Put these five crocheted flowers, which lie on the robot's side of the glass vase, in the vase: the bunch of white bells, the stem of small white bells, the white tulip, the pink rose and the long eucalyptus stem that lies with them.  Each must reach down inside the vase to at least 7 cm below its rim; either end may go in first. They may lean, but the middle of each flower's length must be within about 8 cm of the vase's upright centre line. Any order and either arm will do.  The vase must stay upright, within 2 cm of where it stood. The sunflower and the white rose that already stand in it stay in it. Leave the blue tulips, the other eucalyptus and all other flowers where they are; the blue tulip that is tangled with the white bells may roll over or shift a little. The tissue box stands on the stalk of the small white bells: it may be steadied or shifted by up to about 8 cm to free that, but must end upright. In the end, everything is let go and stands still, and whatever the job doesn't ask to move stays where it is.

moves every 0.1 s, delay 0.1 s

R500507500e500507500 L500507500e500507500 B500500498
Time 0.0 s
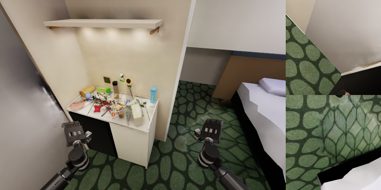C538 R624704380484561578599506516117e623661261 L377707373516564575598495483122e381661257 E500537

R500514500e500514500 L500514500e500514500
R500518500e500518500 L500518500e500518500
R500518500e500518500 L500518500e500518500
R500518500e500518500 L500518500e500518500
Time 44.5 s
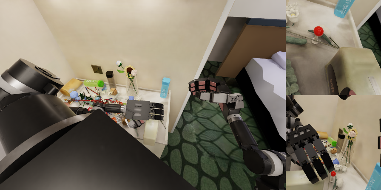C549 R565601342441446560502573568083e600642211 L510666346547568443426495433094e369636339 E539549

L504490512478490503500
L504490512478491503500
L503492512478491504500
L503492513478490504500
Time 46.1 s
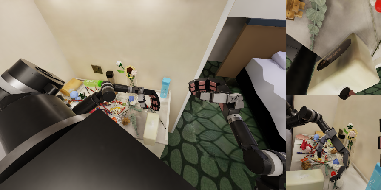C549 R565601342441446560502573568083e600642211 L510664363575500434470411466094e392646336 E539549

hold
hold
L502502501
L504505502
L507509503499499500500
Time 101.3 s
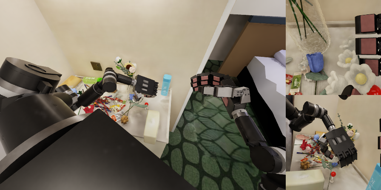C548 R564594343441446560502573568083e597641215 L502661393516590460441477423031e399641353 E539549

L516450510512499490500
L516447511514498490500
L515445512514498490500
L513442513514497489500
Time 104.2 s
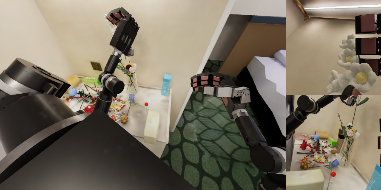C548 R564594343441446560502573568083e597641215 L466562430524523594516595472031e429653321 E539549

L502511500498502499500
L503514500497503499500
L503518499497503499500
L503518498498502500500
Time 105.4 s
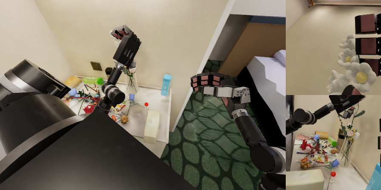C548 R564594343441446560502573568083e597641215 L470582428528527592516593468031e418655313 E539549

L505510498500502500500
L503506499
L501503499e501501497
hold
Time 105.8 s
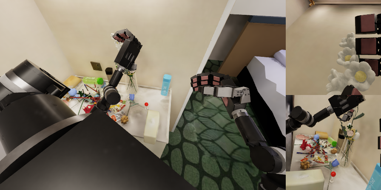C548 R564594343441446560502573568083e597641215 L471585427530527591516593467031e415656313 E539549

hold
hold
hold
L501501500499501500500
L502502500
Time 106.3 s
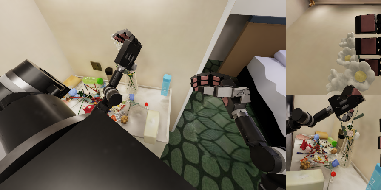C548 R564594343441446560502573568083e597641215 L471585427530528591515593467031e415656312 E539549

L503505500499501501500
L504508500498502501500
L502511499
L501513498
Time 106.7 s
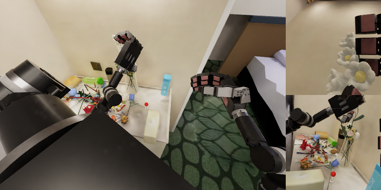C548 R564594343441446560502573568083e597641215 L472588427531529590514593465031e413656312 E539549

L502514498
L502514499
L501511499
L501508499
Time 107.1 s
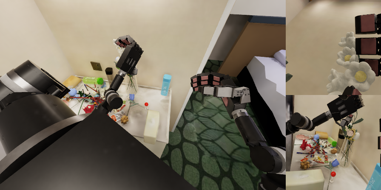C548 R564594343441446560502573568083e597641215 L473593426531530590514593465031e410656311 E539549

L501504500
hold
hold
hold
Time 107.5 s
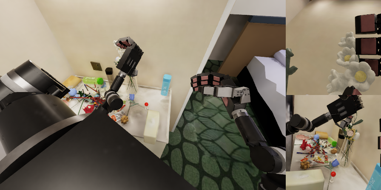C548 R564594343441446560502573568083e597641215 L473594426531530590513593465031e409656311 E539549

L500503499
L500506499
L501511499
L502513499
L502514498500499500500
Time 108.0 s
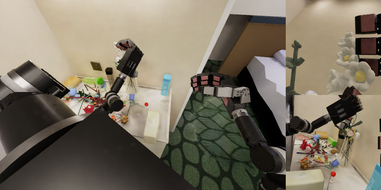C548 R564594343441446560502573568083e597641215 L473598426531530590514593465031e408656311 E539549

L502514498
L502511499
L501508499
L500504499
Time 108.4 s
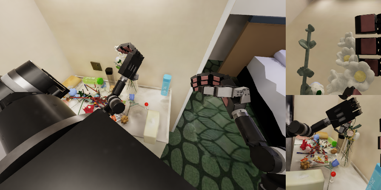C548 R564594343441446560502573568083e597641215 L474603425530529591514593465031e407656310 E539549

hold
hold
hold
L500501500501500499506
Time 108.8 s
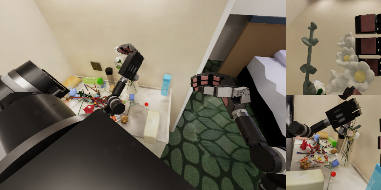C548 R564594343441446560502573568083e597641215 L474603425530530591514593465031e406656310 E539549

L500501500501500499506
hold
hold
hold
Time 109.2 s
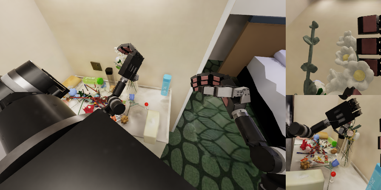C548 R564594343441446560502573568083e597641215 L474603425531528591515593466036e406656311 E539549

L500500500500500500513
L500500500500500500513
hold
hold
hold
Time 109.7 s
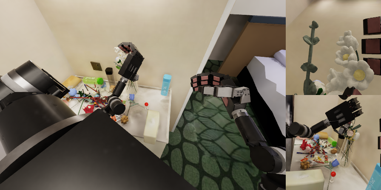C548 R564594343441446560502573568083e597641215 L474603425531528591515593466048e406656311 E539549

hold
hold
L500500500500500500514
L500500500500500500514
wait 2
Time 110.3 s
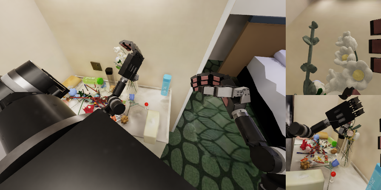C548 R564594343441446560502573568083e597641215 L474603425531528591515593466061e406656311 E539549

hold
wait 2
L500500500500500500512
L500501500500500500512
hold
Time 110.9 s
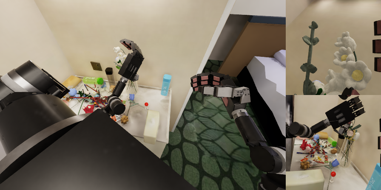C548 R564594343441446560502573568083e597641215 L474603425531528591515593466074e406656311 E539549

hold
hold
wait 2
L502501498
L504501496
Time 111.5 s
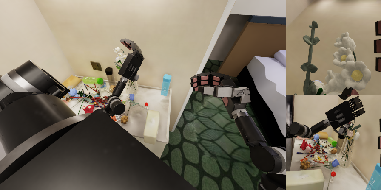C548 R564594343441446560502573568083e597641215 L474603425531528591515593466073e407656310 E539549

L507503492
L510505488
L512505485
L512505484
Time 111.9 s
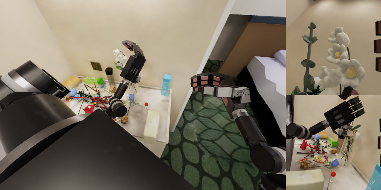C548 R564594343441446560502573568083e597641215 L478604420531528591515593466073e409656306 E539549

L513506485498500499500
L515506484497500499500
L520505483492498495500
L523505482486497490500
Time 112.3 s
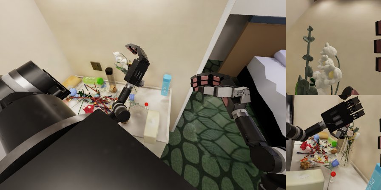C548 R564594343441446560502573568083e597641215 L485607413530533590518590461073e420654296 E539549

L526505481483497487500
L526504482482496487500
L519502487486497490500
L513502491490498493500
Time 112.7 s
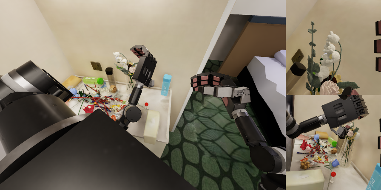C548 R564594343441446560502573568083e597641215 L495608406533548581535574442073e443647278 E539549

L506501496495499497500e512492493
L502500499e499502503
hold
hold
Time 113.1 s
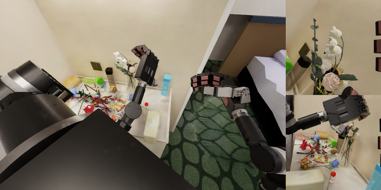C548 R564594343441446560502573568083e597641215 L497609405533551579537570439073e449643274 E539549

hold
L500507498498500498500
L501514495496500495500
L502527490491500491500
L503537486488501489500
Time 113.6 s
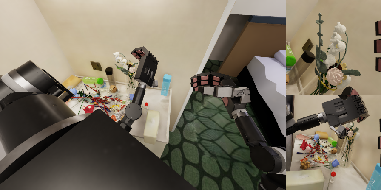C548 R564594343441446560502573568083e597641215 L497615402538554576542563435073e448642271 E539549

L504545482484501486500e495494482
L504551480482501484500
L504548482481502483500
L501546484480503484500
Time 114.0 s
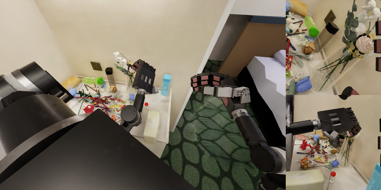C548 R564594343441446560502573568083e597641215 L499636395552561559552532421073e446640264 E539549

L501540486481505484500
L500536488481506485500
L499534490480506484500e441544552
L500534490479507483500e429549571
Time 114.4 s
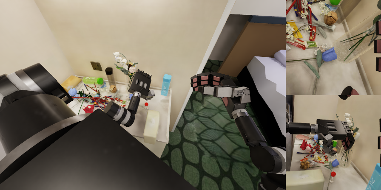C548 R564594343441446560502573568083e597641215 L499652389571560537550494413073e436643267 E539549

L501534490480509485500e440532560
L500530492482507486500
L498527494483506488500
L498524495486505490500e459506537
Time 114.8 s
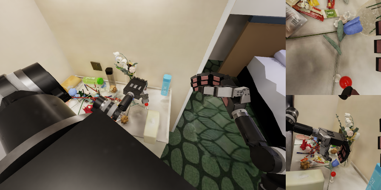C548 R564594343441446560502573568083e597641215 L500665385586549511534459415073e414654288 E539549

L498517497491503493500e464504535
L497511499495503497500
L499505499497501498500
hold
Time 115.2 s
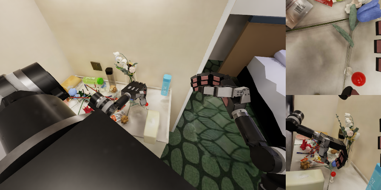C548 R564594343441446560502573568083e597641215 L500670383590543503527448419073e404655297 E539549

Le497500505
Le497500505
hold
hold
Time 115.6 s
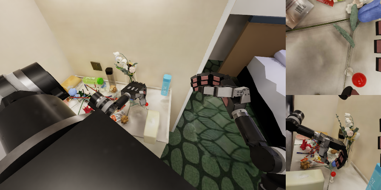C548 R564594343441446560502573568083e597641215 L499670383590543503527448419073e403655298 E539549

hold
L500504501
L500508502
L499515502501501500500e486499510
L498520503e483499511
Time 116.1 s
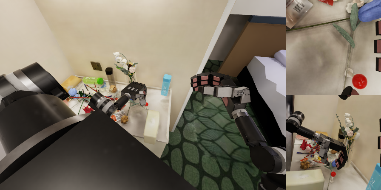C548 R564594343441446560502573568083e597641215 L500674384591542503527448419073e402655298 E539549

L497521504
L499519502
L499517500
L499514499
